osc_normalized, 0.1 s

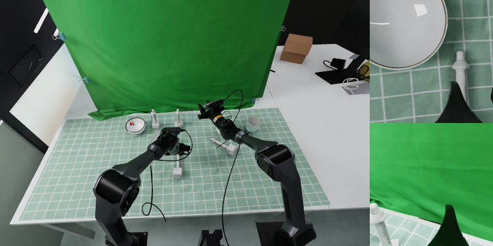R 593 -35 176, 90 41 -15, 41 -91 0, 45. L 368 116 90, 33 -8 -94, -6 -100 6, 36. Camera -84 70 855, 64 0 -77, -3 -100 -2

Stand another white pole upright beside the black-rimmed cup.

[-0.001, -0.002, 0.010, 0.000, 0.000, 0.000, 0.10, -0.027, -0.007, 0.001, 0.014, 0.021, 0.003, 0.29]
